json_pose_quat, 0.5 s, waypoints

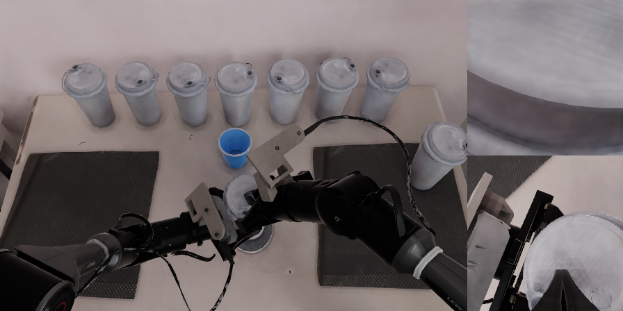R 304 -27 197, 40 52 -75, 65 -74 -17, 0. L 324 -18 90, 35 -87 -36, -93 -37 0, 69. Camera -2 -14 848, 52 2 -86, -1 -100 -3
{"right": {"position": [0.304, -0.027, 0.197], "rotation": [0.194, -0.886, -0.301, -0.293], "gripper": 0.000}, "left": {"position": [0.324, -0.018, 0.090], "rotation": [0.317, 0.684, -0.461, 0.469], "gripper": 0.069}}

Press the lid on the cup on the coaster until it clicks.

{"right": {"position": [0.311, -0.021, 0.203], "rotation": [0.206, -0.889, -0.290, -0.288]}, "left": {"position": [0.326, -0.018, 0.085], "rotation": [0.319, 0.691, -0.449, 0.469], "gripper": 0.064}}
